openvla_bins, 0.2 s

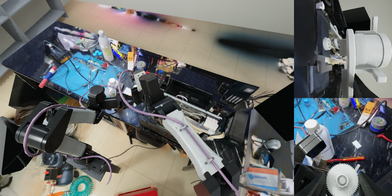R -44 -46 660, -42 -33 85, 87 -41 27, 37. L -61 13 714, 98 -10 18, 14 -36 -92, 11. Camera 783, 0 -49 -87

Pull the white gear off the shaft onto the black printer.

129 125 120 128 128 129 86 128 128 128 128 128 127 0
